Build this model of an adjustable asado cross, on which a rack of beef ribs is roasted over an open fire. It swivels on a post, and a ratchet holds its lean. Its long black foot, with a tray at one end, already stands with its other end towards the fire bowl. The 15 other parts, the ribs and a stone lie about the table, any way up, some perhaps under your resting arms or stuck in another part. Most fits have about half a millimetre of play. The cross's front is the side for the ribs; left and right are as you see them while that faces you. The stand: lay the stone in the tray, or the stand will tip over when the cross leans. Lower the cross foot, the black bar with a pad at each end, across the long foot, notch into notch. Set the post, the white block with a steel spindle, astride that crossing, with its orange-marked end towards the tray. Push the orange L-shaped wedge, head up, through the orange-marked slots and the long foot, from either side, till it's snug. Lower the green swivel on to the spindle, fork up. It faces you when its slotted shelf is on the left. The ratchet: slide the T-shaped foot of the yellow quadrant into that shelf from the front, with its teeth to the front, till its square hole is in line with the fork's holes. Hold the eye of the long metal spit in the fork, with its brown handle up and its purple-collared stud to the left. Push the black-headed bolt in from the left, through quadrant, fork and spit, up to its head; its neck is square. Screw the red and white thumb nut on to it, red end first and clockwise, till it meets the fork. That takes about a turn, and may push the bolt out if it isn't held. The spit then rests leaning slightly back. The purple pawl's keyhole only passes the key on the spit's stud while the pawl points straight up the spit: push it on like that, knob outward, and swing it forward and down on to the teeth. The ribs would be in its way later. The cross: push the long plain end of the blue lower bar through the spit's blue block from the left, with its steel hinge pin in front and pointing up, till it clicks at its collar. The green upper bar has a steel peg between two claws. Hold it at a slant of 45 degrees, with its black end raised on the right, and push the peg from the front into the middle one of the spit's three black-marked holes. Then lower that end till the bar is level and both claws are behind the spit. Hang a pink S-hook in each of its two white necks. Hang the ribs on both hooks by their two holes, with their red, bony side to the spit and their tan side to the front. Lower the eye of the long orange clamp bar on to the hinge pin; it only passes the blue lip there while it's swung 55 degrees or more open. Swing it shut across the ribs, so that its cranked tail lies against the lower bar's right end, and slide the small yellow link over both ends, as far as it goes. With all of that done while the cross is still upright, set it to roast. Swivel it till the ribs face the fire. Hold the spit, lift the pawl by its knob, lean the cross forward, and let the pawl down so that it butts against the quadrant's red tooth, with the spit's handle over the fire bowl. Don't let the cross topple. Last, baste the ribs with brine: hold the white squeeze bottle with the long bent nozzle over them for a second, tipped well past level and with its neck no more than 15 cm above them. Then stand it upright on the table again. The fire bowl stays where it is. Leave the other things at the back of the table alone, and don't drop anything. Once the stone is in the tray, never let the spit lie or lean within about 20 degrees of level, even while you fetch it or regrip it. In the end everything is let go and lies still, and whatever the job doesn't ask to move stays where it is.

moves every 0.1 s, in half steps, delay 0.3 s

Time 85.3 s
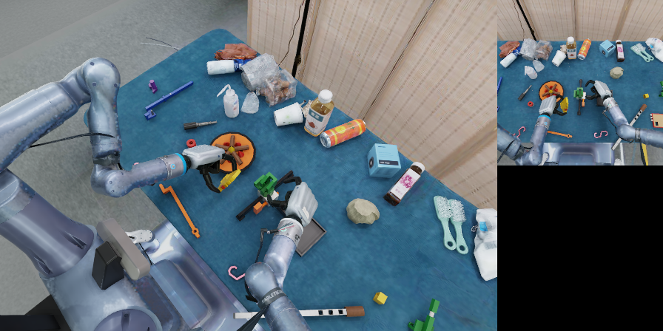C563 R520688325440550563572500569057e527617223 L484687331557567453555511582072e424607350

L525500477485510469490
L521500479488508475490
L517502483490508479490
L515506490494506486490
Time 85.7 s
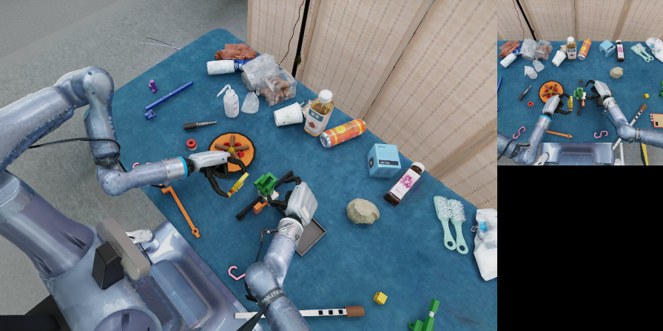C563 R520687325440550563572500569058e527617223 L490686327567545441563506577072e417614352

L511512494497504492490
L511510497496504493490
L510510498496504493490
L510510498496502493490
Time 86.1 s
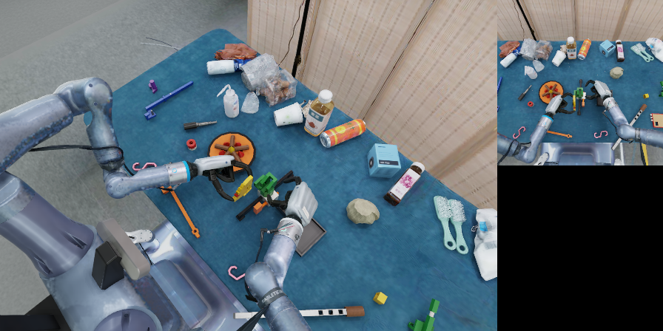C563 R520687325440550563572500569058e527617223 L494686325570532436567502574072e414620351

L507510496
L504506496
Le492506500
Le492506500
